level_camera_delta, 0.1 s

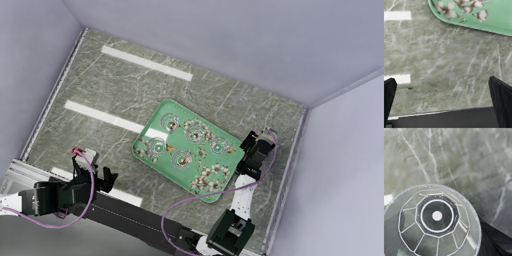R 283 1084 116, 39 66 64, 86 -1 -52, 61. L -313 906 -3, 37 71 59, 92 -20 -34, 86. Camera 1121, 0 99 17, 100 0 0

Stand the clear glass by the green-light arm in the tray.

R499443499500497500459 L500500500
